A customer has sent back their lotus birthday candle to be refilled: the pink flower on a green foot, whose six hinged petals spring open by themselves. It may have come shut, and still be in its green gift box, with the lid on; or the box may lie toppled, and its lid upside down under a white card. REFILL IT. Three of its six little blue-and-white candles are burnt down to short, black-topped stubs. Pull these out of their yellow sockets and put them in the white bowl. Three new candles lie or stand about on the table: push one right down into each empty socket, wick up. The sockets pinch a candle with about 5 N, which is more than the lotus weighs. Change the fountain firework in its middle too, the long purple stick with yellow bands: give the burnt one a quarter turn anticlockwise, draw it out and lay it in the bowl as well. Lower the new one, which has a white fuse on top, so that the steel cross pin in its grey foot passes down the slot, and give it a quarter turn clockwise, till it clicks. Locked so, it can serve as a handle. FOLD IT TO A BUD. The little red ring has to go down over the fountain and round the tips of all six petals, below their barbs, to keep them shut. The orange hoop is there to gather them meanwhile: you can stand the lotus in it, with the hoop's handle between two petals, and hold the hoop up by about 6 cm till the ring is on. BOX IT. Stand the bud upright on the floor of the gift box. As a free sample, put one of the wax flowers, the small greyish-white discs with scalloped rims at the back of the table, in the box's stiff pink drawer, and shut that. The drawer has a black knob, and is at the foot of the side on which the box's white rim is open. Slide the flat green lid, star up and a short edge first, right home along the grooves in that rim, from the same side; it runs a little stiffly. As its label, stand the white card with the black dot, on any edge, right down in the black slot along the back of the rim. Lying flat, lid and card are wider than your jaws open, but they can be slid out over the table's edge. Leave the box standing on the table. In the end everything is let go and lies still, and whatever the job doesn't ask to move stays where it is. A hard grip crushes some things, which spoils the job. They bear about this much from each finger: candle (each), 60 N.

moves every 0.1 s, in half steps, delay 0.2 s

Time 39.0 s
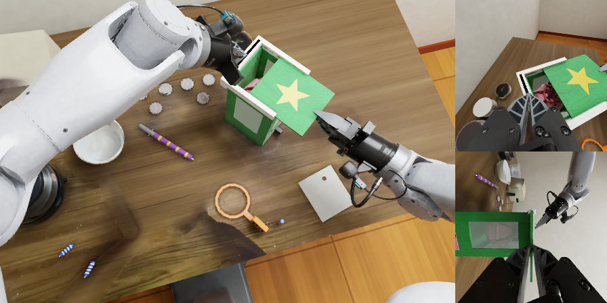C574 R550668320420500560500400499004e616596252 L515665349558573536552501414000e429606266

R523500486 L500512494
R518500488 L500512494
R520500487 L500512494
R520500487 L500512494
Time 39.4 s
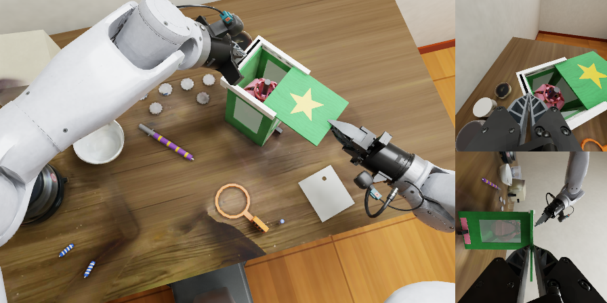C574 R556668316421500561500400500004e617594249 L515665349558573536552501414000e429606266

R515500490 L500512494
R513500491 L500512494
R512500493 L500512494
R512500493 L500512494
